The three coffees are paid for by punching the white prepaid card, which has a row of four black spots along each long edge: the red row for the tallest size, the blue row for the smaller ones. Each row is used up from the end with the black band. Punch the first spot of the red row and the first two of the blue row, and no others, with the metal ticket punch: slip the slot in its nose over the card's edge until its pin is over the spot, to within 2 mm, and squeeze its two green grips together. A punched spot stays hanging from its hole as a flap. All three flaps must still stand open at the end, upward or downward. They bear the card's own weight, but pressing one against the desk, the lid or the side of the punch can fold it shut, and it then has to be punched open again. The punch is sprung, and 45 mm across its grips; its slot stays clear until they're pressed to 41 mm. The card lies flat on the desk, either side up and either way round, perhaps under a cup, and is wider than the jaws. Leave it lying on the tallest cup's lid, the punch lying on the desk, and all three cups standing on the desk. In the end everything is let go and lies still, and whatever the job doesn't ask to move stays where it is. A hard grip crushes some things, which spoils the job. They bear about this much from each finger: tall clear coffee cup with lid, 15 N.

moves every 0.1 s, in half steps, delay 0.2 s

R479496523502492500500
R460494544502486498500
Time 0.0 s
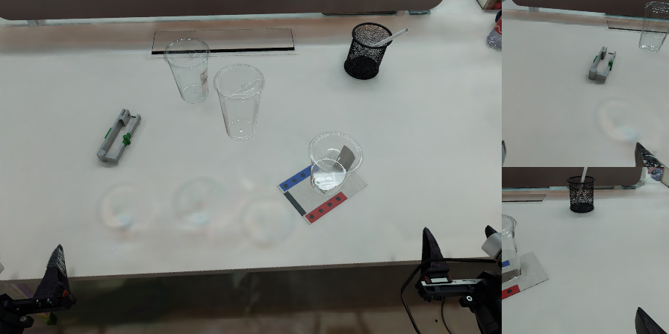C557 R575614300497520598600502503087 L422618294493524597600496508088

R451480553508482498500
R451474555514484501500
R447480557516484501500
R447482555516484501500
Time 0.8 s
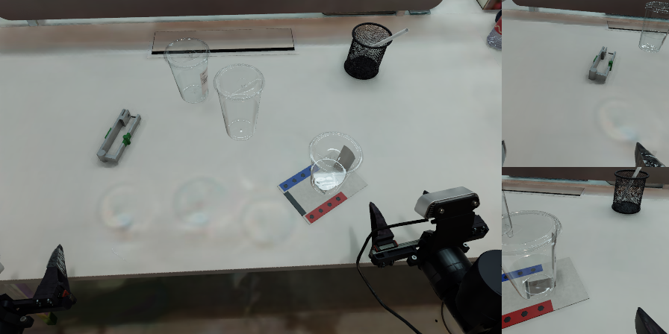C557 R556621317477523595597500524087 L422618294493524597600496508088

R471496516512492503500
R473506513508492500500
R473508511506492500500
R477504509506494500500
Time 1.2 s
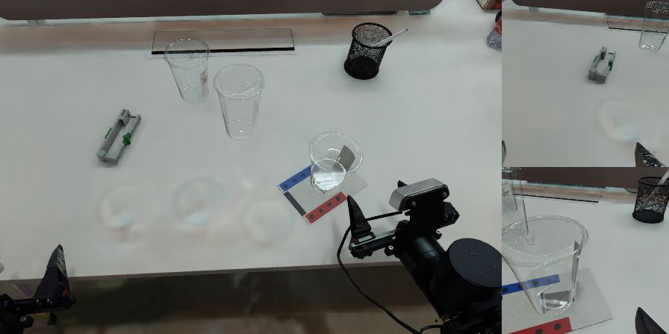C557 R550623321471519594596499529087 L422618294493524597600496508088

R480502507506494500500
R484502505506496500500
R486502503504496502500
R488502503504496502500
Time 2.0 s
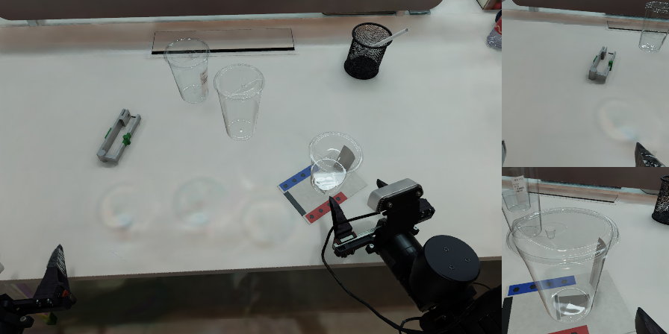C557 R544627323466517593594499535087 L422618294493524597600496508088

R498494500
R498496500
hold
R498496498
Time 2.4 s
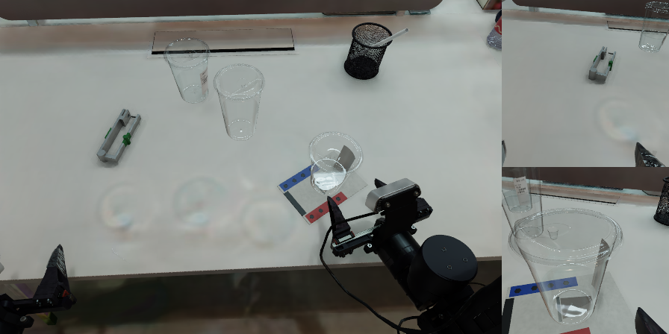C557 R544627323465516593594499535087 L422618294493524597600496508088

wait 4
R491512522
R480526543
R475528549
R480522545
R486514541
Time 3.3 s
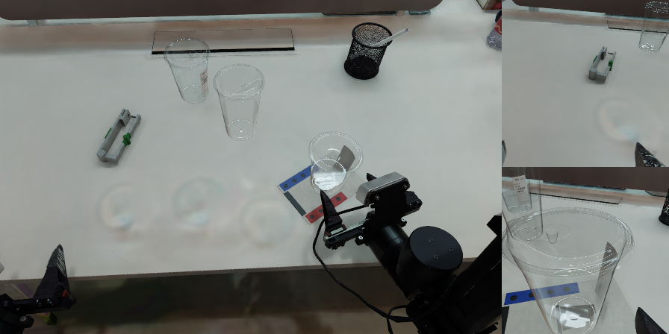C557 R540630330465515592593498536087 L422618294493524597600496508088

R488512537
R488514535
R488516535
R495514522
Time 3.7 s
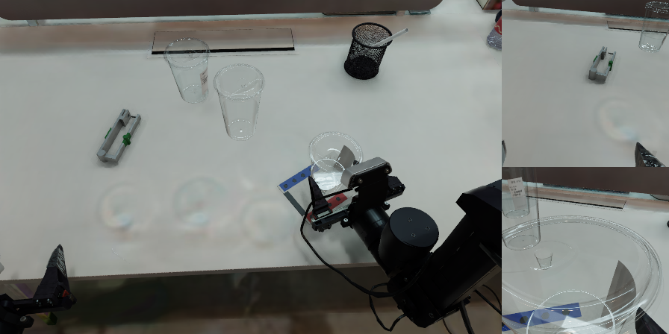C557 R537631337464514592593498536087 L422618294493524597600496508088

R500512506
R502510500
R502508500496500500495
R504508500496500500495
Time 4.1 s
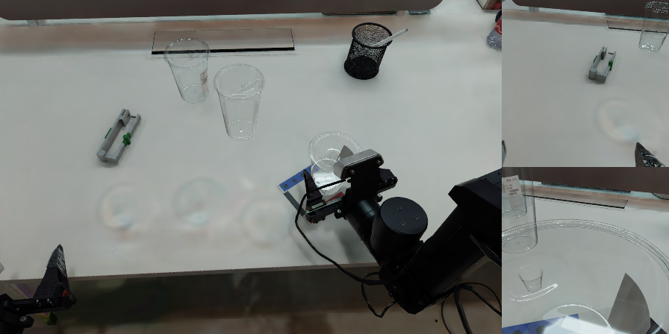C557 R536632340465514592593498536087 L422618294493524597600496508088

R502506500498500500492
R502504500498500500492
R502502500500500500492
R502502500500500500492
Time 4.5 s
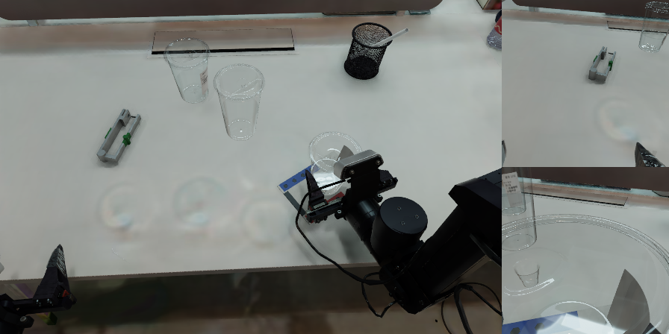C557 R536633340465515592593498536079 L422618294493524597600496508088

R500500500500500500492
R500498500500500500493
R500498500500500500495
R500498500500500500495
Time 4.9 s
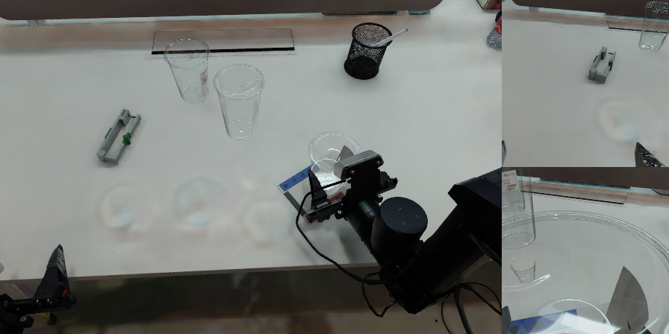C557 R537633340465516592593498536071 L422618294493524597600496508088

R500498500500500500495
R500498500500500500506
hold
hold
hold
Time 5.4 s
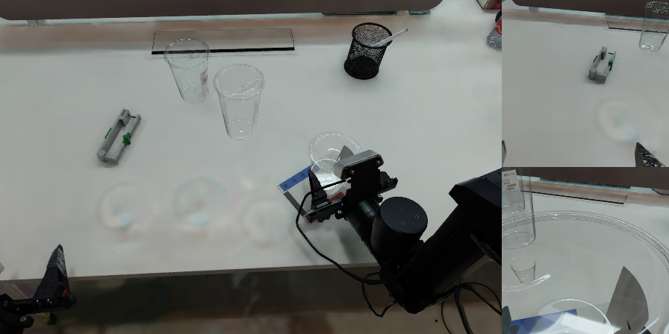C557 R537633340465516592593498536071 L422618294493524597600496508088

R500490500
R500478500
R498460502
R498448502
R498466502
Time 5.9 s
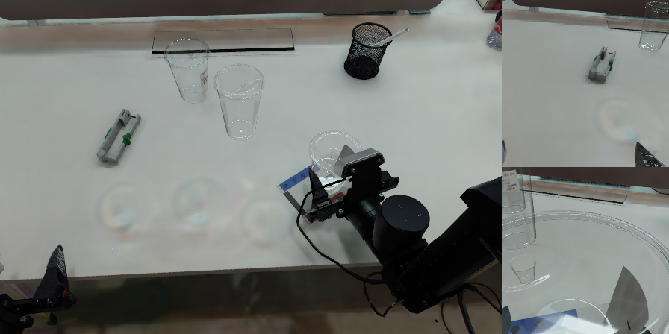C557 R537631340465517592593498536071 L422618294493524597600496508088

R498488500
hold
R498494502
R498492502
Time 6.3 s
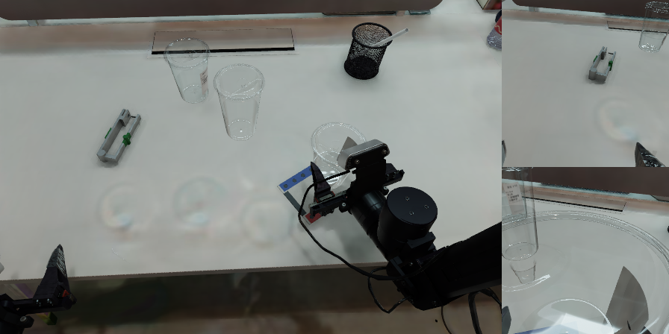C557 R537627340465518592593498536071 L422618294493524597600496508088

R498492502
R498492502
R498492502
R500494502
hold
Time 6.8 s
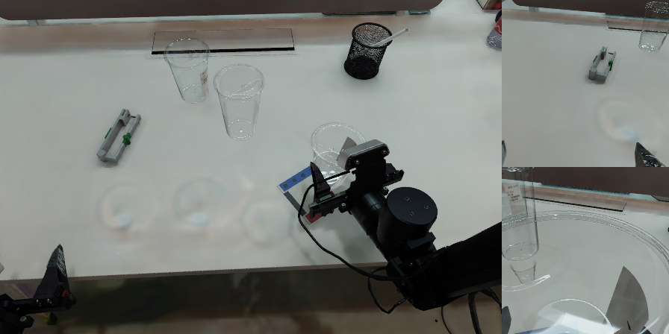C557 R536626340465517592593498536071 L422618294493524597600496508088

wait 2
R527500514500506500500
R557500527500514500500
R568502532500518500500
R566504530498518500500
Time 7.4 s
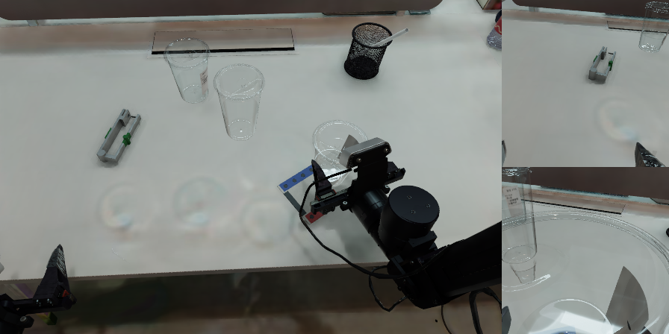C557 R541625342468515594595499532071 L422618294493524597600496508088

R567508528498516500500
R565510528498516500500
R565512528496516500500
R564508530496518500500
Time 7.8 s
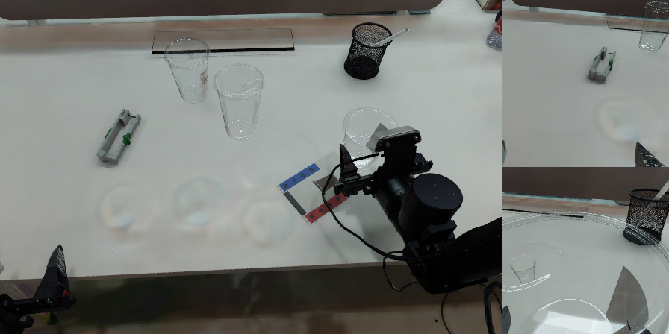C557 R553625348479514597598498522071 L422618294493524597600496508088

R563510527496516500500
R567514528496516500500
R567514528496518500500
R561512525496516502500
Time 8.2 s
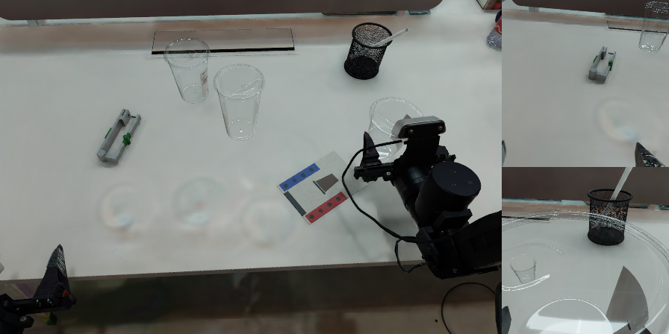C557 R567625354491514599600498509071 L422618294493524597600496508088

R539510514496510502500
R529520512496508502500
R527526512496506500500
R529526512496508500500
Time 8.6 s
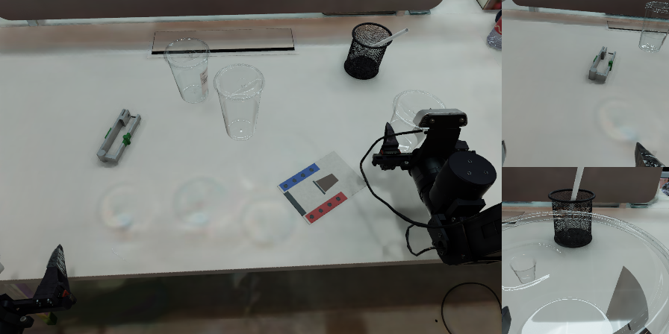C557 R576626358499514599600498501071 L422618294493524597600496508088

R526518509500506500500
R516510505
R506512500
R502514500
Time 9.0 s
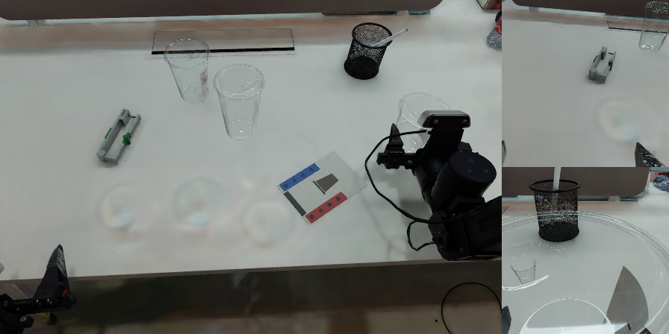C557 R580629360503516599600498497071 L422618294493524597600496508088

R500520500
R500520500
R502518500
R500516500
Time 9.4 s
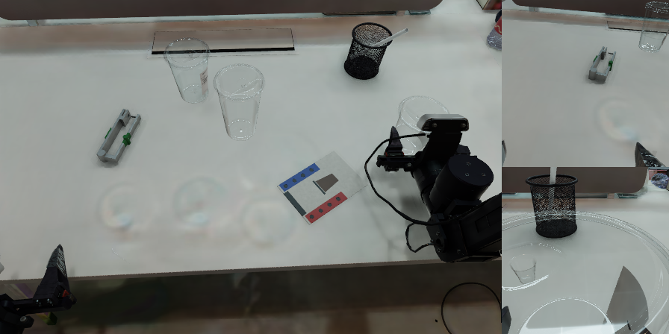C557 R581631360503515599600498497071 L422618294493524597600496508088

R500510500
R502506500
R500504500498500502518
R500504500498500502518
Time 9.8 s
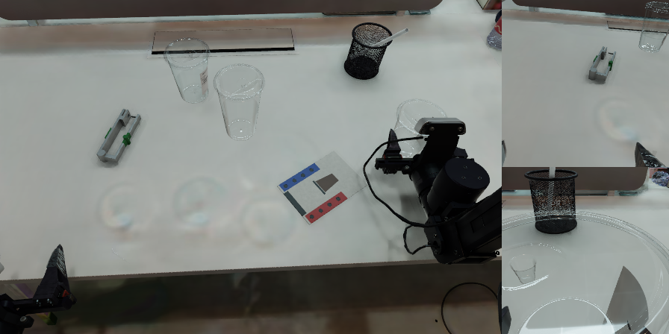C557 R581633360503515599600498497071 L422618294493524597600496508088

R500508498496500502511
R500510496
R500510496
R500510498
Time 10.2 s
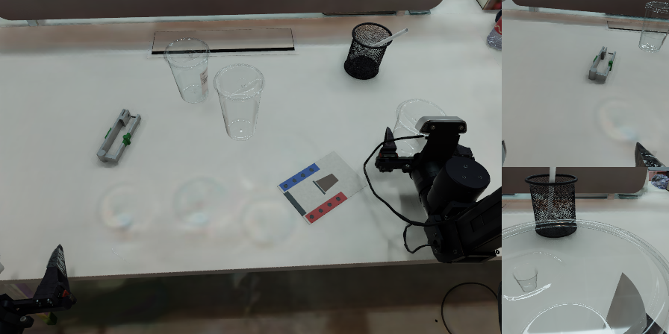C557 R581632360503514599600499497087 L422618294493524597600496508088

R500506498
R500504498
hold
hold
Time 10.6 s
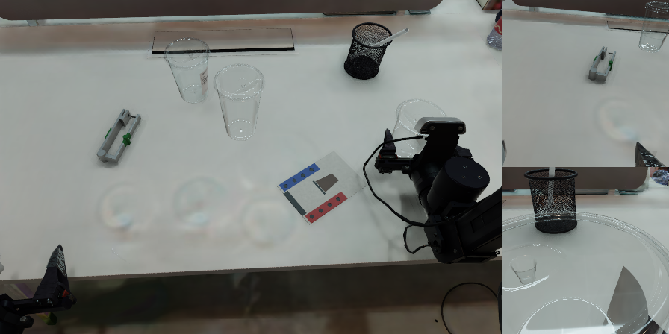C557 R581633360503516599600499497087 L422618294493524597600496508088

hold
R500496470
R499492442
R499486452
R499482452
R497484438
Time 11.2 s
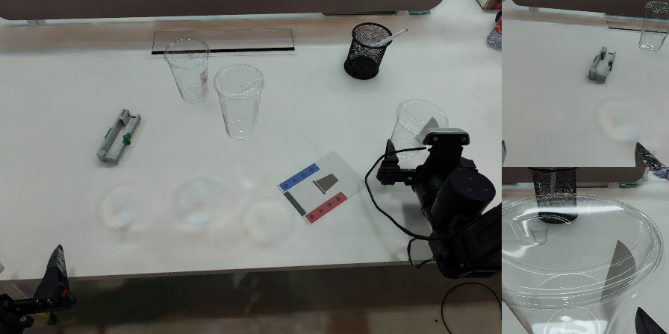C557 R580633352503518598600499497087 L422618294493524597600496508088

R497486450502500498500
R480486463490494493500
R462492464478486491500
R451506473467482488500
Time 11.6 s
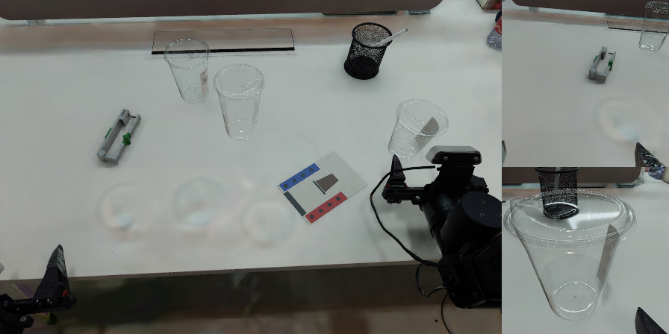C557 R579630342502519598600498498087 L422618294493524597600496508088

R451522485461480488500
R450524495459480488483
R452524499459480488483
R452522499459480486490
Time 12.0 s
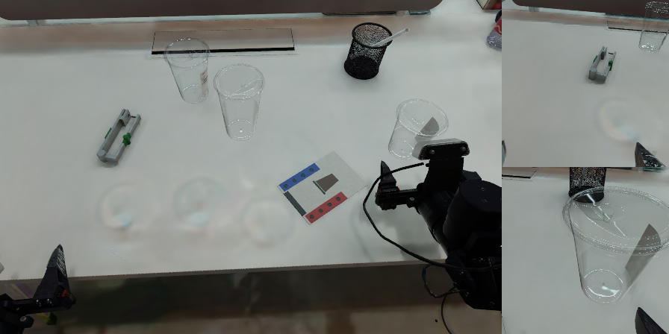C557 R571629339494535594599494509084 L422618294493524597600496508088

R450522497459480486500
R450520495461480488500
R452516495461480488500
R452516497461480488500
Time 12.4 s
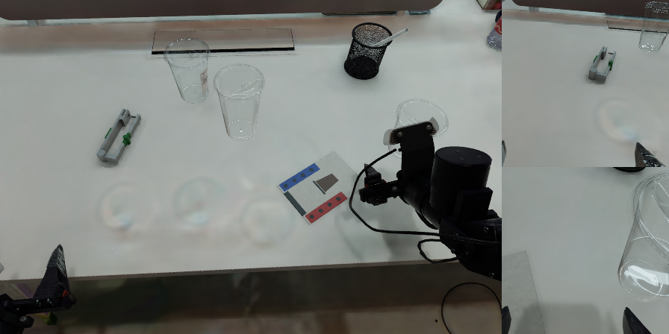C557 R561632340485559579596490525071 L422618294493524597600496508088

R452518495461480486500
R452520493461480486500
R454516493461478488500
R458514494463480488500
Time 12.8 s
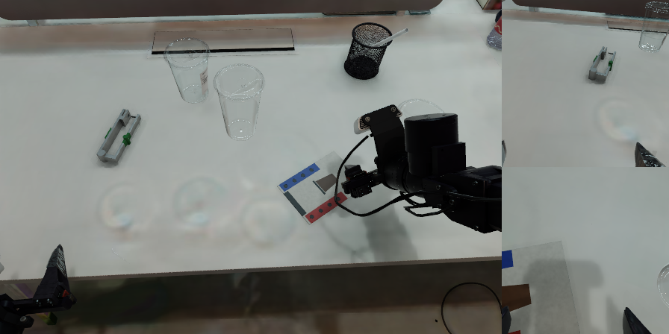C557 R551632341481576562592491539071 L422618294493524597600496508088

R464514490468482490500
R468514490474486491500
R482510491482492495500
R484508493486492495500
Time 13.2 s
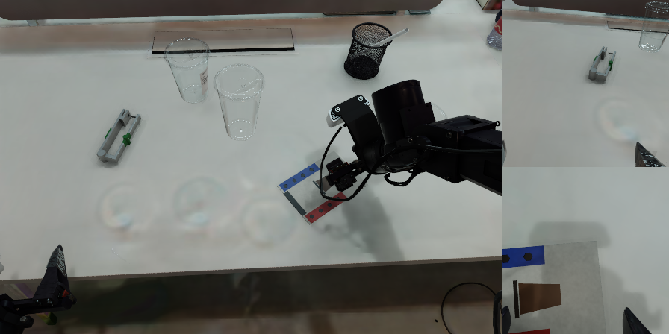C557 R545634342480587546587494548071 L422618294493524597600496508088

R486506497486492495500
R482506497486490495500
R482506495486490495500
R482506495486492495500
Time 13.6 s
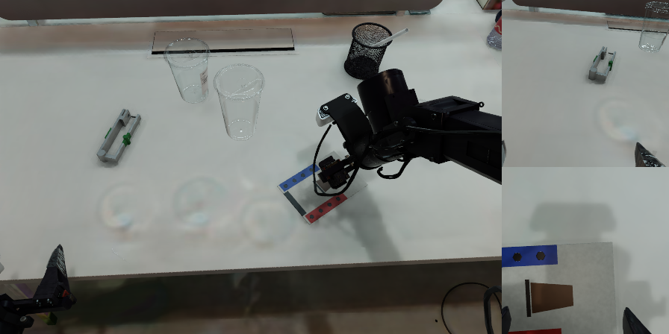C557 R542634342481591537585496553071 L422618294493524597600496508088

R482506495486492495500
R488506493490494497500
R494504492494496500500
R498504496
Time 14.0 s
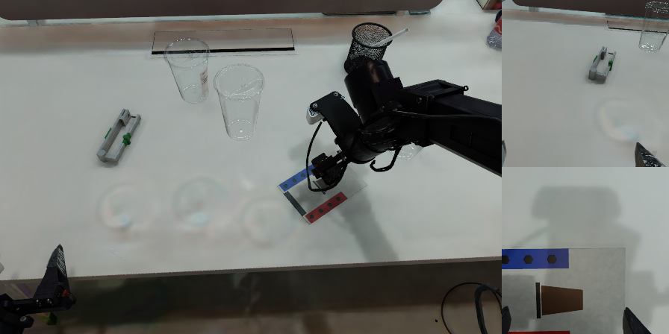C557 R539635342482594530583498556071 L422618294493524597600496508088

R498502498
hold
R498502498
R498504498
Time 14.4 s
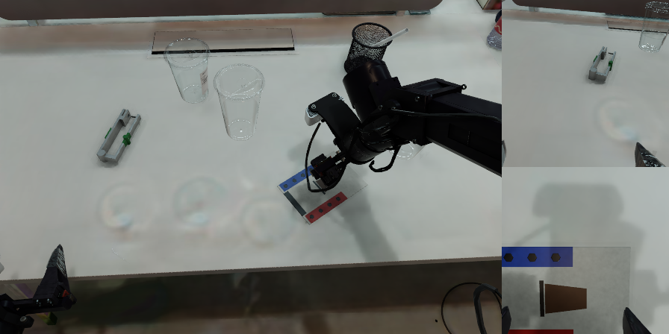C557 R539635341481594530583499556071 L422618294493524597600496508088

hold
hold
hold
hold
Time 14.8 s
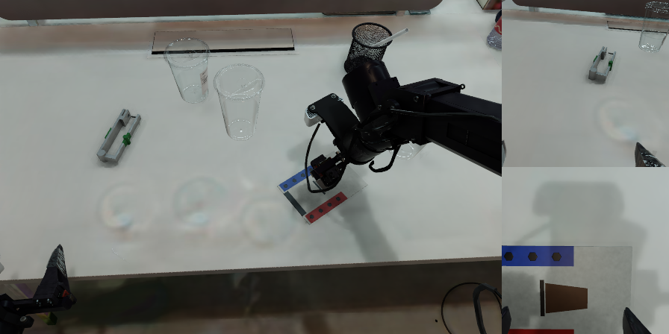C557 R539635341481594529582499557071 L422618294493524597600496508088

R485512521496500496500
R470524544492500494500
R474526539492500494500
R478528537490502493500
R473526547490504493500
R476524537492504494500
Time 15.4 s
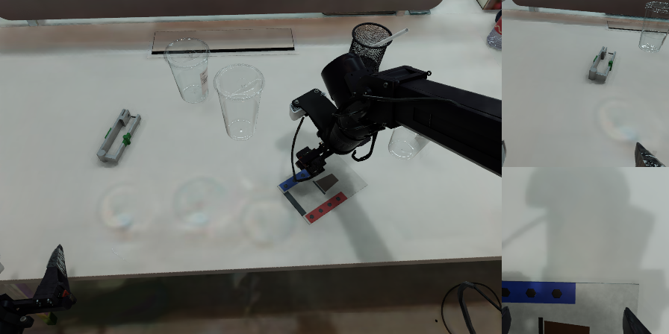C557 R533639349483596524582499558071 L422618294493524597600496508088

R491522510494502496500
R504516500
R506516500
R506520502
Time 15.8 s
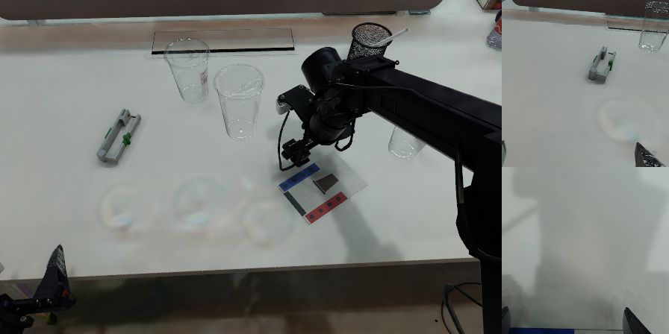C557 R529644354485597521582500558071 L422618294493524597600496508088

R506522502
R506520502
R515514491
R521508479
